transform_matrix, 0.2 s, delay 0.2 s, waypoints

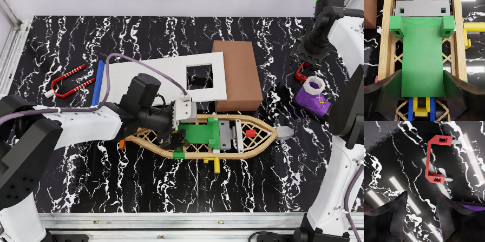R 518 -389 67, 39 -21 -90, -50 -87 -1, 43. L 298 -35 34, 0 -87 -50, -100 1 -1, 58. Camera -10 -11 724, 45 -1 -89, 0 -100 1
right matrix: 0.776 -0.498 0.387 0.518 -0.452 -0.867 -0.208 -0.389 0.440 -0.014 -0.898 0.067; gripper: 0.043
left matrix: -0.015 -1.000 -0.001 0.298 -0.500 0.009 -0.866 -0.035 0.866 -0.013 -0.500 0.034; gripper: 0.058

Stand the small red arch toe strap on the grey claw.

right matrix: 0.727 -0.551 0.409 0.530 -0.485 -0.834 -0.262 -0.403 0.486 -0.008 -0.874 0.055; gripper: 0.044
left matrix: -0.020 -1.000 -0.007 0.298 -0.494 0.016 -0.870 -0.035 0.870 -0.014 -0.494 0.035; gripper: 0.044
